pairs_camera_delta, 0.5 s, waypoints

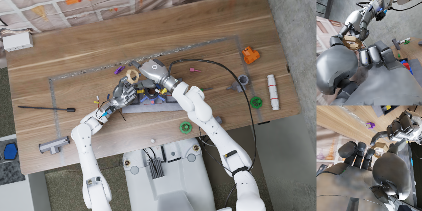R -97 -130 1168, -54 7 84, 24 97 8, 78, tips -62 -116 240, -61 -211 239, -11 -127 172, 11 -127 167, 23 -134 139. L -111 -116 1163, 56 -35 -75, 73 -22 65, 58, tips -79 133 220, -81 207 221, -32 148 127, -13 151 125, 2 166 111. Camera 1384, 0 -16 -99

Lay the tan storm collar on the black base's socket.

R: position x=-2 y=+1 z=+1 grip=-3 | L: position x=+0 y=+0 z=+0 rotation rx=+0.0 ry=+0.1 rz=+0.0 grip=-43 thumb thumb_x=+0 thumb_y=+0 thumb_z=+0 index index_x=+0 index_y=-1 index_z=+0 ring ring_x=+0 ring_y=+0 ring_z=+0
